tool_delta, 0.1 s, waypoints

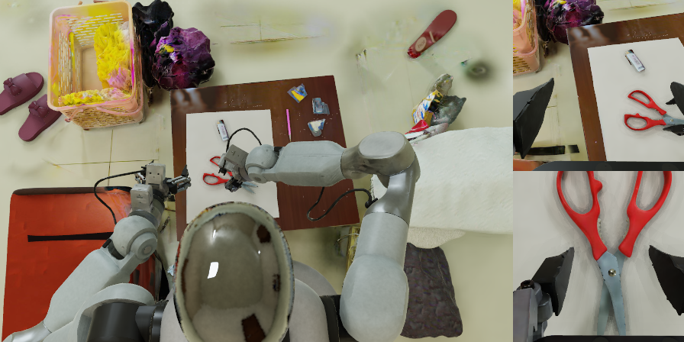R -105 1366 432, -37 91 17, 43 1 90, 61. L -257 1138 401, 9 59 80, 99 1 -12, 92. Camera 1397, -1 95 31, 100 1 0

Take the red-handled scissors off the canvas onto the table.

R498502505499500501499
